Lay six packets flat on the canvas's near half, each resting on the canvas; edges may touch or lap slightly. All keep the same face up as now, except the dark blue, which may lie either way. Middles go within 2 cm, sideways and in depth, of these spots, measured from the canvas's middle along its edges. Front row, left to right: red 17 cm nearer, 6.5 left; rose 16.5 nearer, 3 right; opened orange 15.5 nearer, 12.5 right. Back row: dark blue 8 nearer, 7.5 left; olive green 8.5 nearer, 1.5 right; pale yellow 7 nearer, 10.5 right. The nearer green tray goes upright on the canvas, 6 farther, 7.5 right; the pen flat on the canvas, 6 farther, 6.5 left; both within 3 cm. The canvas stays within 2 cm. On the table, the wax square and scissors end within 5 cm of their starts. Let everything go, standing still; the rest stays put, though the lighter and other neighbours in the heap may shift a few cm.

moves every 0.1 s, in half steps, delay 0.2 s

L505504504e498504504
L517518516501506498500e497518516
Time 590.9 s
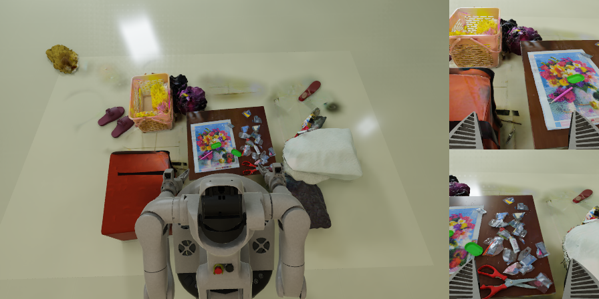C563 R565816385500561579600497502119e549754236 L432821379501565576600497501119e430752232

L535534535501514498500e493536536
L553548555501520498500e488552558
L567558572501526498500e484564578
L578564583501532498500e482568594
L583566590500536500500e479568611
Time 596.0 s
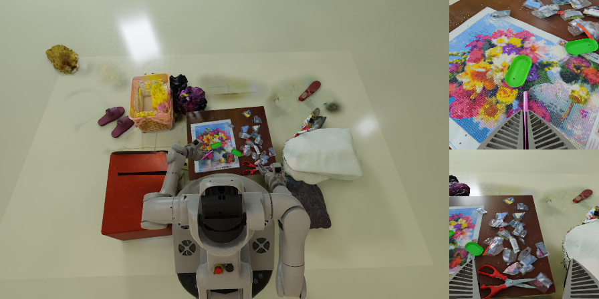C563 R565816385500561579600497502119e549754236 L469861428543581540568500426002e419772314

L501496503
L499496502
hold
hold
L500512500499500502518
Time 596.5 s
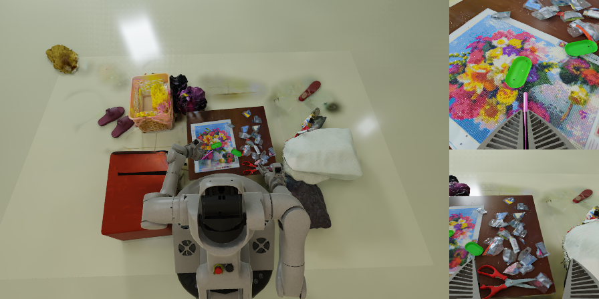C563 R565816385500561579600497502119e549754236 L469862428543581539568500426002e419772314

L504522502497500503518
L504526502497500503511
L505516504
L503516503
L503520503
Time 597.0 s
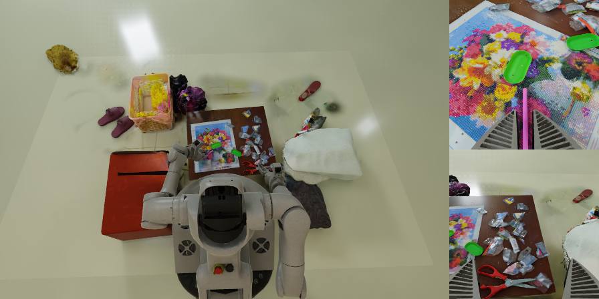C563 R565816385500561579600497502119e549754236 L469866428541583538568500426019e420772316

L504516502
L506510501
L506510502
L506508502
L506504502
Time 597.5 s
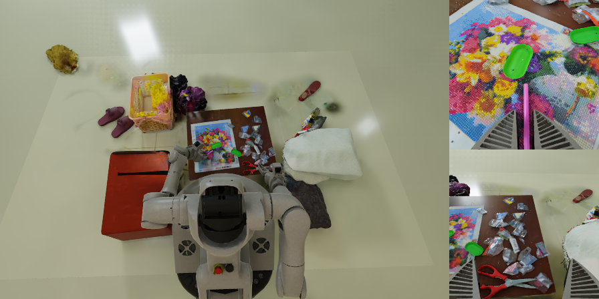C563 R565816385500561579600497502119e549754236 L469870428541583538568500426019e421772317

L506502502
L504502502
L504502500501500498487
L504502500501500498487
L503500499498498499495
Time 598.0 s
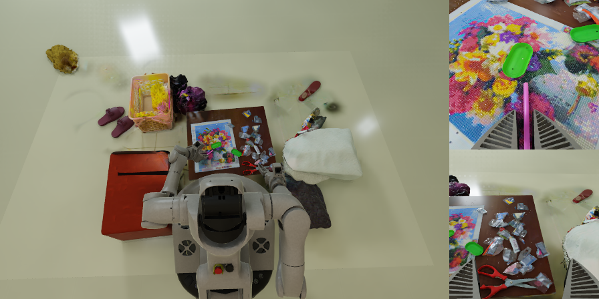C563 R565816385500561579600497502119e549754236 L469870429541583538567501426011e421772317

hold
hold
hold
L503490499501500498507
L503480499
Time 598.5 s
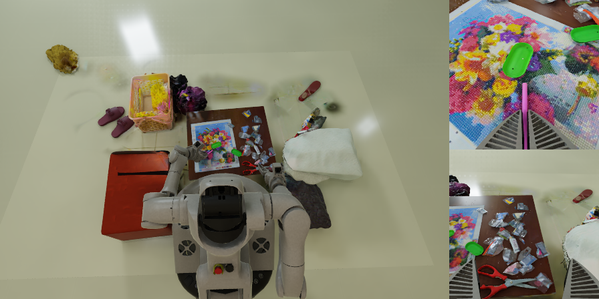C563 R565816385500561579600497502119e549754236 L469871428541583538568500426005e421772317

L501474498
L496474498
L494476499
L494486499
L494498498
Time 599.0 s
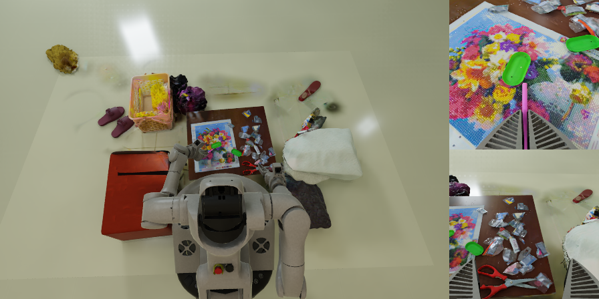C563 R565816385500561579600497502119e549754236 L470864429542582538568500426005e420772316

L495502496
L496502498
L496502498
L496502498
L496502498
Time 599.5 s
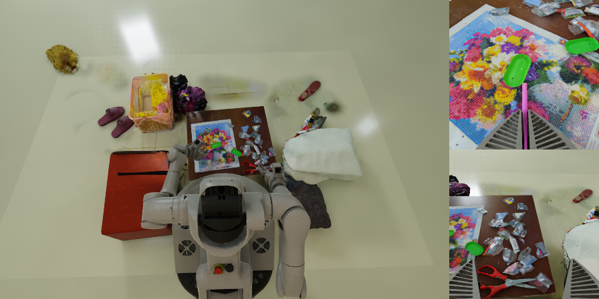C563 R565816385500561579600497502119e549754236 L470863429542582538568500426005e420772316

L496502498
L496502498
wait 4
L493500517503496499500e505500504
L474500561504482500500e518496525
L457498610506464501500e536490554
L460494635507454499500e552482577
L479494630504452495500e563472588
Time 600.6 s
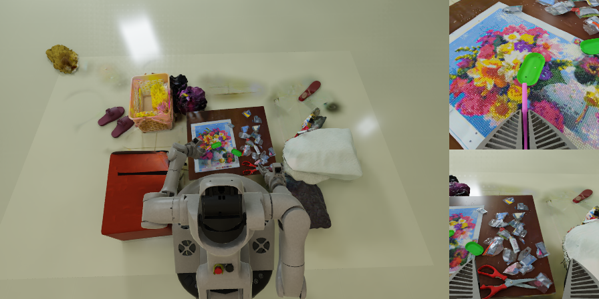C563 R565816385500561579600497502119e549754236 L465865436537582543574502433005e422771319

L508496608498458495500e566464591
L537494581493466495500e563458586
L550492556495476496500e553460568
L543492531497488497500e535474541
L529494513497496497500e516486520
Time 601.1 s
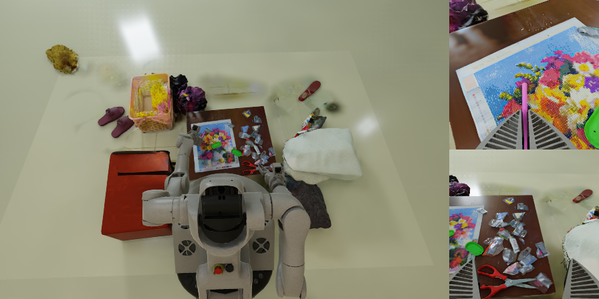C563 R565816385500561579600497502119e549754236 L461866462518583553594502465005e435765337

L512494507
L503496503
hold
hold
hold
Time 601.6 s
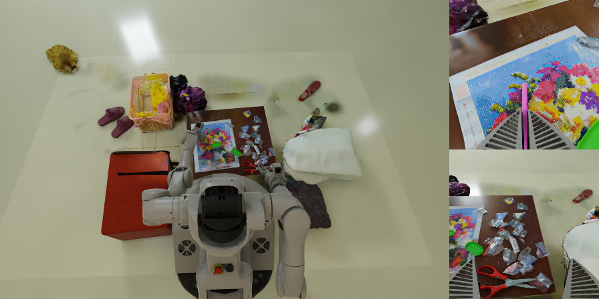C563 R565816385500561579600497502119e549754236 L464865463518583552594500467005e439762342

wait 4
L502510501
L500518500
L504518502
L501514503
L499514502
L499512502
L499508502
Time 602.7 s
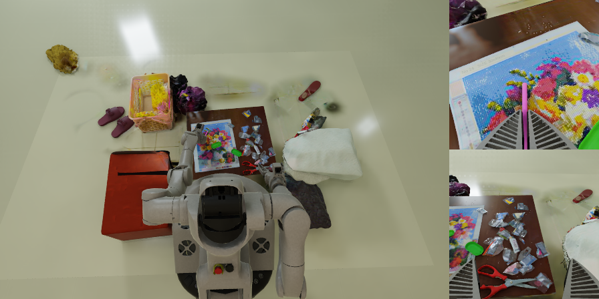C563 R565816385500561579600497502119e549754236 L465869463518583552594500467005e439760344

L497504501503500499514
L497502501503500499513
L498502499500500500509e491500501
hold
L493504497
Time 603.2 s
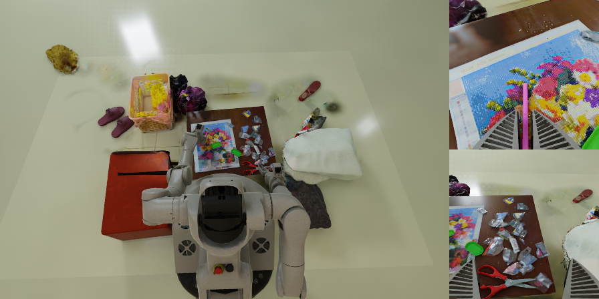C563 R565816385500561579600497502119e549754236 L465870464519583553594500467016e438760344

L497504497
L498492495
L499480493
L498478488
L497480486500500500500
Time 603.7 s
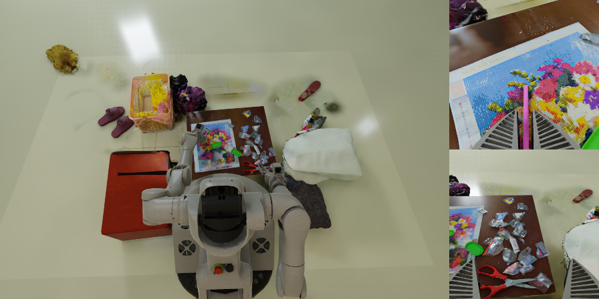C563 R565816385500561579600497502119e549754236 L464868464518583553595500467017e438760343

L498480484
L499490487
L501502492
L502506494
L502504496
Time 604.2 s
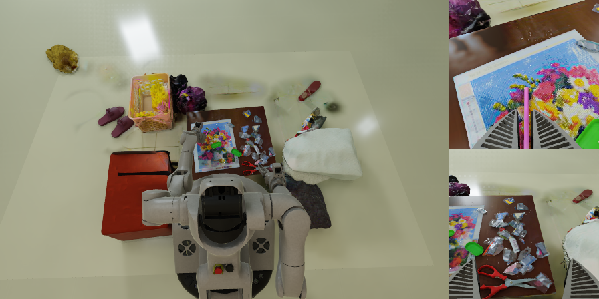C563 R565816385500561579600497502119e549754236 L464863462518582553595500468017e438764339

L502502496
L502502496
L502504496
L502504496
L502504496
L502504496
L502504496
L502504496
L502504496
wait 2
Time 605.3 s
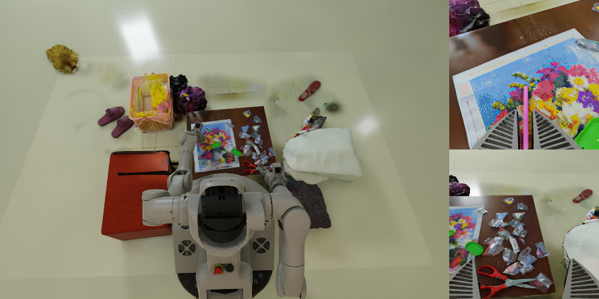C563 R565816385500561579600497502119e549754236 L464863461518583553595500468017e438765338

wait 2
L494500499503500499500e497506492
L477498492504498495500e490514476
L451494483503494493500e480524459
L423490472506492492500e472532443
L401482458508492492500e466536422
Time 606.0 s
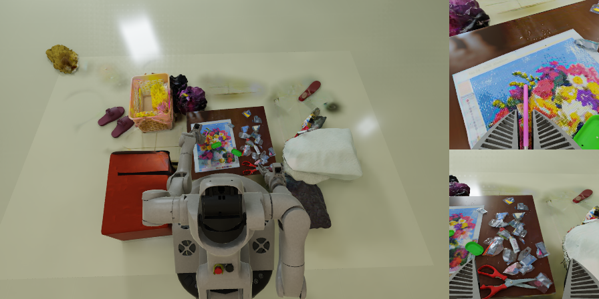C563 R565816385500561579600497502119e549754236 L461863460521581555595497468017e436767333

L384476442507492494500e460536409
L377464432508494497500e459532402
L374456424509496499500e459526398
L382450419510498502500e461518398
L398446422508500506500e465510404
